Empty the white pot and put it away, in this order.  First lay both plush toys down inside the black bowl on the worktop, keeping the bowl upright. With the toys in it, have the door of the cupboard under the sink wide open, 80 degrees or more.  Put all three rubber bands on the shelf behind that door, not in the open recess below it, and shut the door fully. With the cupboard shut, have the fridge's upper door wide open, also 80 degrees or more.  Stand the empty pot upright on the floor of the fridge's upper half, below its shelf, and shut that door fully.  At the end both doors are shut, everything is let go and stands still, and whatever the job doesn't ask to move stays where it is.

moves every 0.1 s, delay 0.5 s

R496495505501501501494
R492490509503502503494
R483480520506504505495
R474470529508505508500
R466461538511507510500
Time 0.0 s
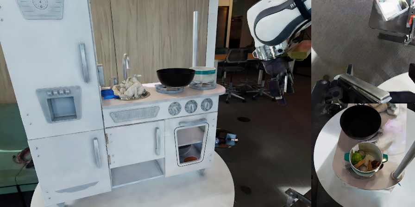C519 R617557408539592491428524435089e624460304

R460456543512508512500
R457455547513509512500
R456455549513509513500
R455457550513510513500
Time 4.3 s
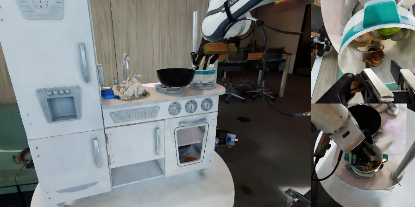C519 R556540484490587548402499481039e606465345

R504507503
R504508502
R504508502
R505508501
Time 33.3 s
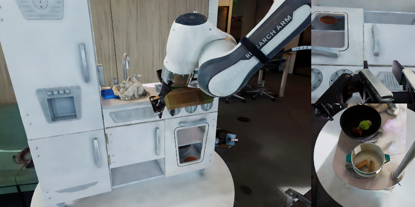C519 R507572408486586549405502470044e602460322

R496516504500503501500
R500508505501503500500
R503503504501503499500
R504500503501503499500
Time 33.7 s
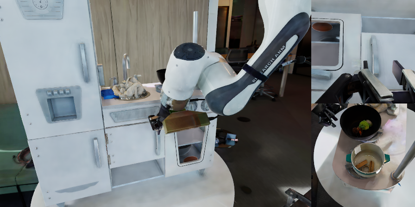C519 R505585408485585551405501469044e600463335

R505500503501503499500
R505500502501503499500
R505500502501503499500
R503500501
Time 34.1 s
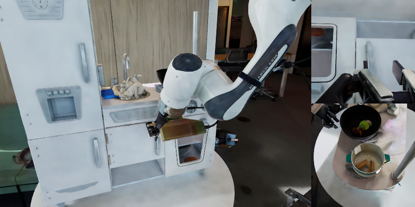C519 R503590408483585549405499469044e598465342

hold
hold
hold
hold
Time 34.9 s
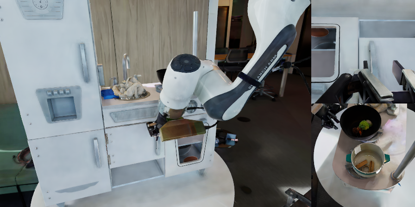C519 R504590409485585550404500472044e598465342

R495525521490498497500
R495528524489498497500
R494528524489498497500
R493524520491498498500
R493519517493498499500
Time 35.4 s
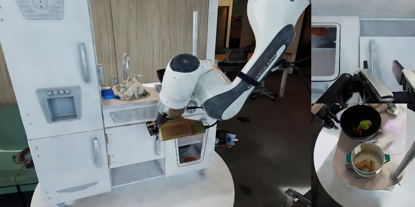C519 R504590410486585550404500473044e598466344

R495513511495498500500
R497509506496498500500
R499506503497498499460
R500504502497498499460
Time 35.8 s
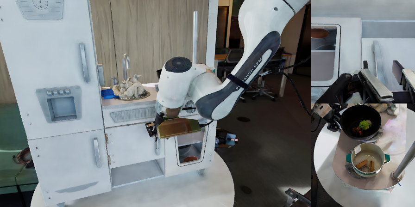C519 R503596416488588545404501473044e597470351

R500503502498498499460
R501503502497498499468
R501504502498499499477
R501503501498499500486
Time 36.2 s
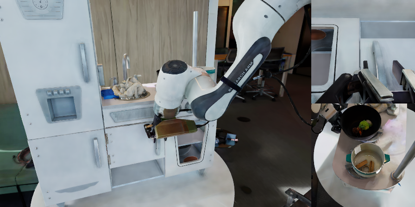C519 R502599419488590542404500472043e596473357

R502503501499500500488
R502503501499500500488
R502503501499500500488
R502503501
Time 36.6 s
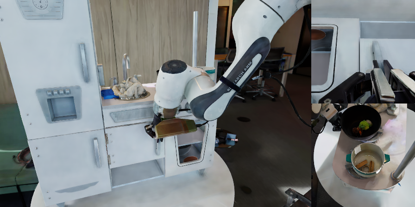C519 R501599419488590541404500471014e596473357

R502503501
R502503501
R502503501
R502503501
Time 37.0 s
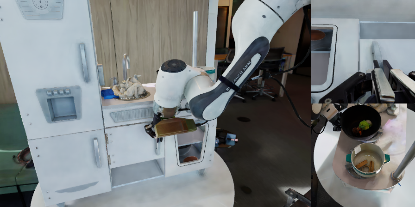C519 R501599419488591541404500471013e596473357

R502503501
R502503501
R502503501
R502503501
R502503501
R502503501
R502503501
R502503501
R502503501
R502503501
R502503501
R502503501
R503503494500503500490
R504503488500507500490
R505503475500514500490
R506503463500521500490
R505503447500528499490
R503503435500532500490
R498503429500533500490
R493503427500531501490
R486502429500527501490
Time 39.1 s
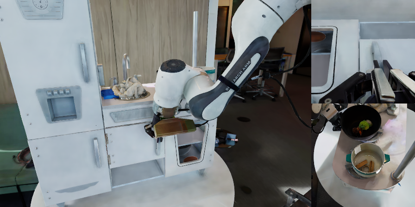C519 R501599418489591541403500476013e596473356

R482502432501525501490
R476502436501523500490
R472502439501522500490
R466501441500522500490
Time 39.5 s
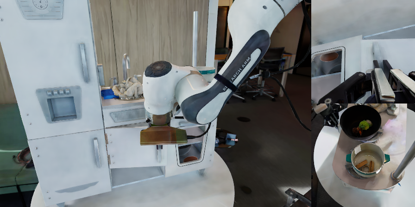C519 R501599404503591542400501505013e591471351

R461501442500521500490
R455501445500521500490
R451501448500521500490
R448501453500520500490
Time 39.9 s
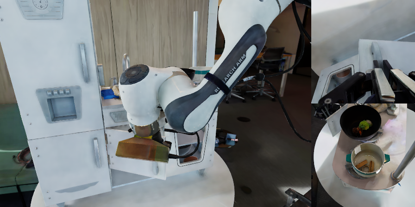C519 R495599387512591540404500529013e585472348

R446500457500519501490
R446500463499517501490
R447500468499516502490
R453500474499514502490
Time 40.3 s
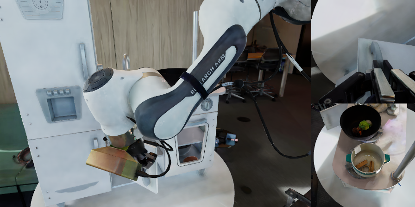C519 R486600374521591537412500548014e576478348

R458500478500512502490
R468500483500508503517
R475500486500505503517
R482500488500503503517
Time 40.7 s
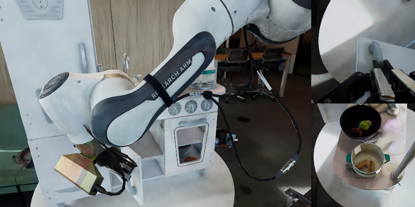C519 R474600366528590533422501562015e564487348

R487496492501503503509
R489491494502503503500
R490487495502503503500
R492487495502503503500
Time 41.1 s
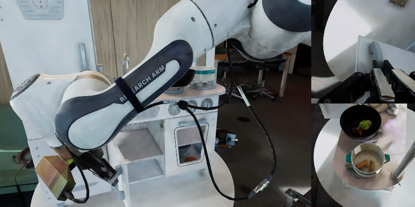C519 R465601362532590530428502569023e556496346

R497491496502502502500
R502494499
R505496501
R505497502
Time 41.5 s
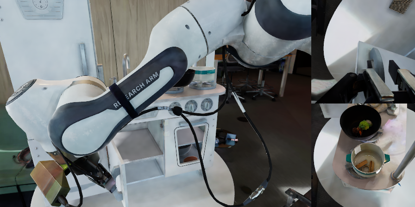C519 R463603361531591529428503569033e554498346

R505498502
R504499500
R504499499
R503500499
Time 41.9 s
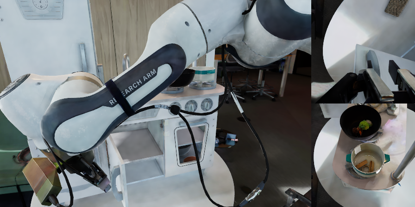C519 R461600359529591529429500571033e554498345

R502500500
hold
hold
hold
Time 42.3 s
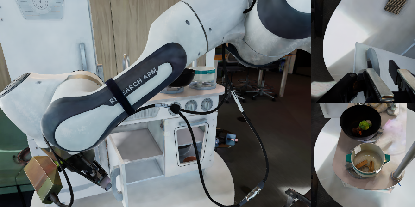C519 R461600360530591529430500571033e554498345

hold
hold
hold
hold
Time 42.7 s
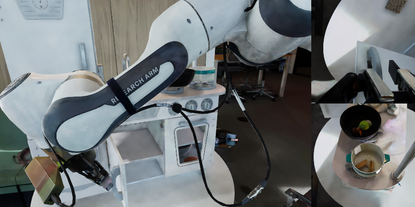C519 R462600360530591530429500571033e555497345

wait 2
R494496496
R489491493
R482480489
R477470486500498500500
R480457487500494499500
R484449490500490498500
R494440498499486497500
R502433504499482497500
R513430511500480496500
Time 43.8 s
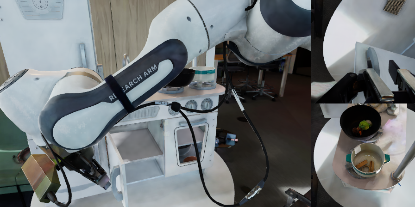C519 R460597359529591530430499571033e554497344

R522431515500479496500
R536439521501478496500
R547446526502478496500
R556457531503478497500
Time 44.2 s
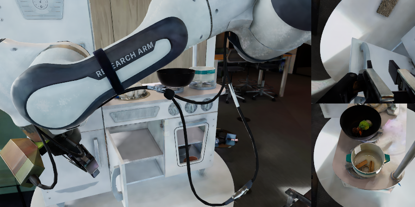C519 R455583356525591533424497565033e555493340

R562465533503478498500
R567471534504478498500
R570474534505478498500
R571474533506479498500
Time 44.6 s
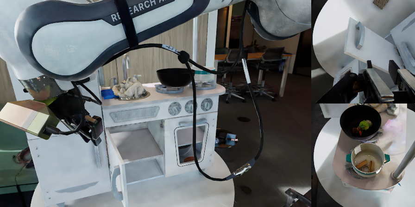C519 R460560362518591538412498547033e567481338

R570473532507479498500
R569471533507479498500
R568471533507478498500
R567471533506478498500
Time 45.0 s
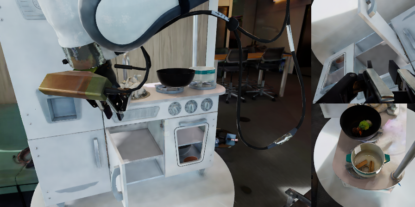C519 R476550373510591541404498529033e586467331

R565471532506478498500
R562473532505478497500
R558476532503477497500
R553480535501476495500
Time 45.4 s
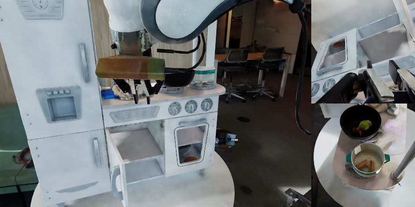C519 R494542384503589545401497511033e604460316

R548483538499475494500
R542487542497475492500
R536491546495475491500
R529495551492475489500
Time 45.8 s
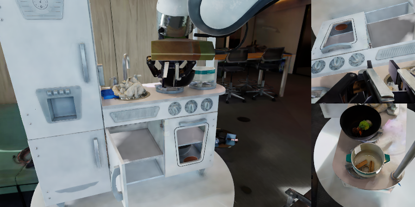C519 R514533396495587548400498493033e617460302

R523496555491474488500
R516499561488475485500
R512502565486475483500
R507505569485476482500
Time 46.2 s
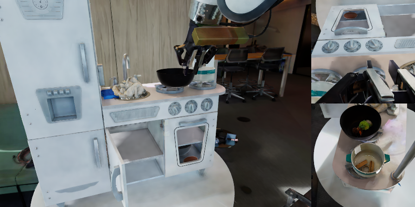C519 R530529408490589545403501476033e625461299

R505506573485476481500
R504507575484476481500
R505507577484476481500
R505507577484477481500
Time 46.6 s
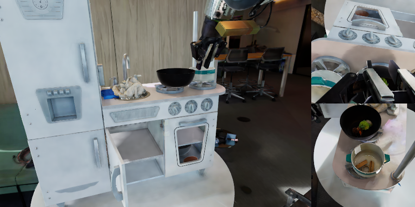C519 R543527424489593536410506456033e625460307

R506507576485478482500
R505507571486479483500
R504507565487481485500
R501506556488484487500
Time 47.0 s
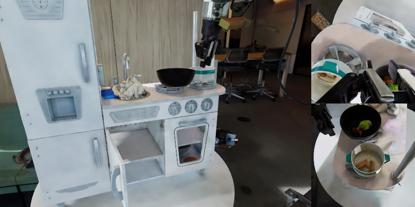C519 R550528442496598521422510438033e614459325

R500506548490486489500
R497505539492488491500
R497505531494490493500
R495505521495493494500
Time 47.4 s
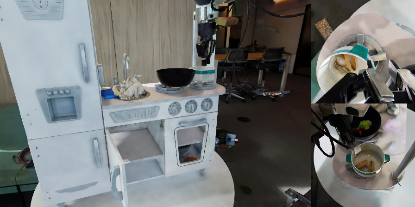C519 R556529461508599508437512423033e602466346

R495505514497495496500
R495504509498496497500
R496504506498497497500
R497504503498497497500
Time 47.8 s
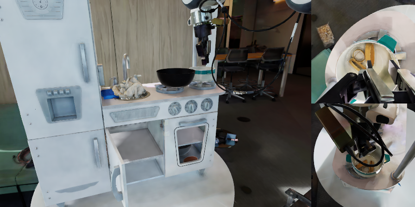C519 R559529472516599501447510416033e594477362

R498505503498497497500
R498505505499497498500
R498502505
R499497504
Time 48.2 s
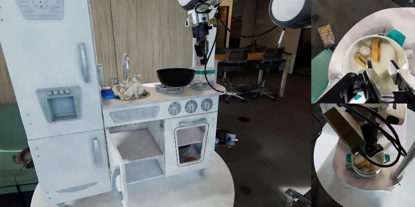C519 R558529476518598500449510415033e591483368

R500494502
R501494501
R501496500
hold
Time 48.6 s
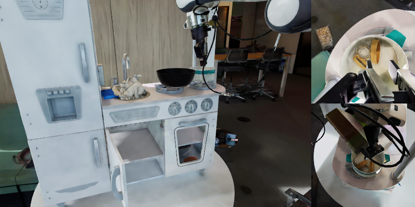C519 R558532476520598498451508413033e590485370

hold
hold
hold
hold
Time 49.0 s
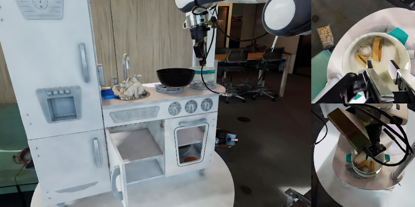C519 R558531477520598499452509413033e589487371

hold
hold
hold
hold
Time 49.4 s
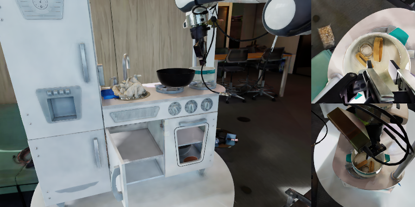C519 R558530477521598499452509413033e590487371

hold
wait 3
R502506499499501500500
R504513499
R505520499498501499500
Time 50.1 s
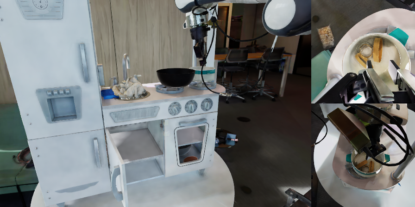C519 R558531477521598499452509413033e590487371

R506525500498501499500
R504523501
R503521501
R501516501
R501512501
R500508500
R499507501
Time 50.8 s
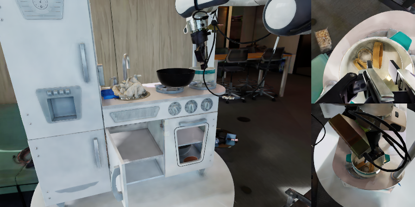C519 R560537476522597495452507413033e590487371

R499506501
R499506502
R499507502
R499507502
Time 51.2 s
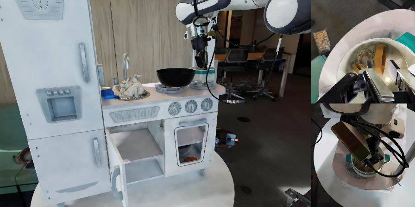C519 R560542476523597494452506413033e590486371

R499505502
R498502502
R498500502502502501468
R498498503502502501468
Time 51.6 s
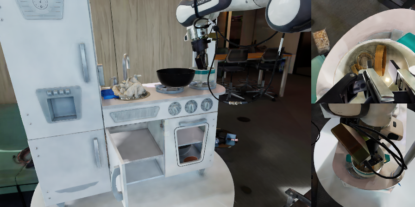C519 R561544476522597494452506412033e590485370

R498498503502502501470
R498498503502502501480
R499499502501502500489
hold
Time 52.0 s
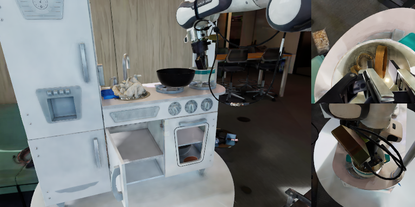C519 R561546476522597494452506412031e591485370

R499493501
R499486501
R498476501501500501498
R497467500
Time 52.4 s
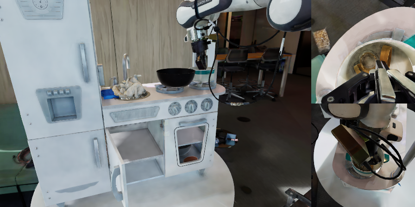C519 R560545476522597495452507413004e591485369

R496459498502500501498
R495454498503500501498
R494458498503500501498
R495464498502500501498
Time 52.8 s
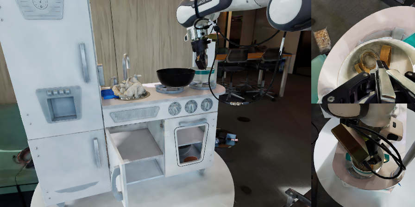C519 R560543477521598497451508413003e591484369

R497478498
R498490498
R499498498
R499500498
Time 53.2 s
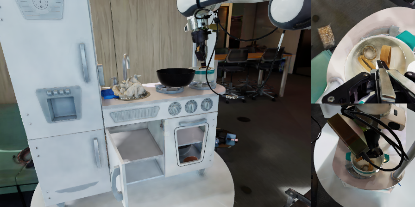C519 R559533477519598500451510414002e591484369

R499500498
R499500498
hold
R498501502
